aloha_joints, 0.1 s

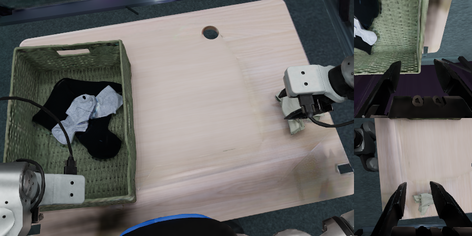R joints -90 -97 95 14 51 -7 80, 254 -252 200, 6 50 -87, 99 -11 1, 40. L joints -66 102 -57 -49 2 47 -91, 183 245 159, 2 21 -98, -99 12 1, 59. Camera 83 -2 734, 33 -7 -94, -20 -98 0
[-1.154, 1.778, -1.001, -0.850, 0.031, 0.825, -1.593, 0.72, -1.565, -1.686, 1.665, 0.247, 0.885, -0.128, 1.390, 0.48]

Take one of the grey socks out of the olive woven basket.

[-1.154, 1.778, -1.001, -0.850, 0.031, 0.825, -1.593, 0.72, -1.531, -1.813, 1.662, 0.214, 0.968, -0.115, 1.399, 0.48]
